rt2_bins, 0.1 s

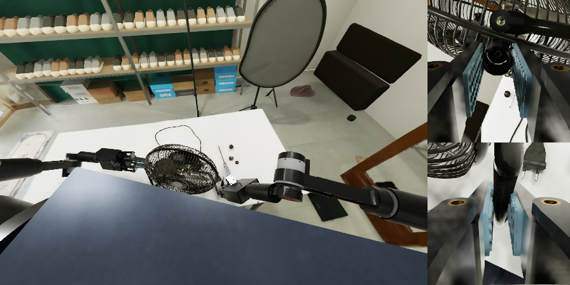R 316 28 94, 23 45 -87, 71 -68 -17, 10. L 327 377 150, 11 -99 1, -40 -5 -92, 21. Base. Head 13 54. Camera 108 13 728, 56 13 -82, 23 -97 0

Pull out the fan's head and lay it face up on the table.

0 128 128 128 128 128 128 255 130 127 130 132 126 127 255 128 128 128 128 128
